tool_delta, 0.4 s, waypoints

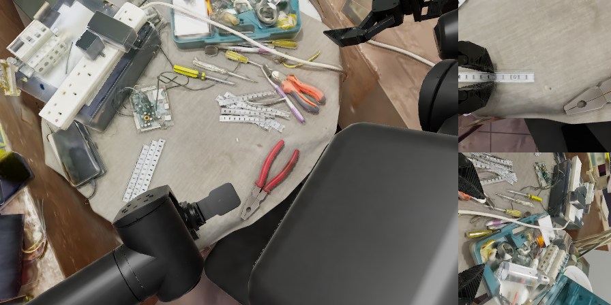R 203 622 438, -78 60 20, 25 0 97, 95. L -99 764 -18, 0 100 0, 48 0 -88, 15. Camera 779, 0 98 20, 100 0 0

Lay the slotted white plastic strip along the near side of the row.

L499501481500500500485
